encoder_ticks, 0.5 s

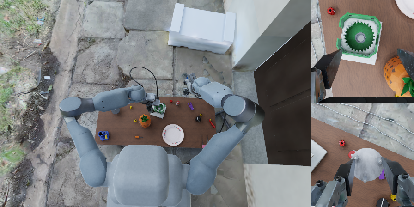R joints 66 63 -136 94 132 -27 -4, 542 -246 369, 24 12 -96, 44 -90 0, 39. L joints -23 -56 73 -98 -40 42 40, 436 -23 335, 2 -36 -93, -99 12 -7, 76. Camera 70 -38 1529, 31 1 -95, 3 -100 0
2803,2766,501,3118,3548,1741,2005,39,1786,1413,2877,929,1587,2530,2508,76

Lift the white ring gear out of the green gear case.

2813,2806,464,3120,3572,1766,1981,32,1620,1194,3078,1043,1468,2522,2522,76
